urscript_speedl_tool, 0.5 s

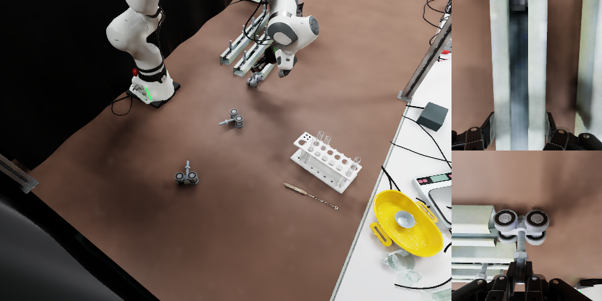R 79 779 1019, -57 75 34, -51 1 -86, 12. L 313 844 1396, 0 100 0, -85 0 53, 57. Camera 870, -5 81 58, 100 7 0

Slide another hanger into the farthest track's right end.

speedl(in_tool([0.001, -0.025, -0.001, 0.00, 0.00, 0.00]), a=5) # right
rq_move(255) # right
speedl(in_tool([0.000, 0.000, 0.000, 0.00, 0.00, 0.00]), a=5) # left
rq_move(160) # left
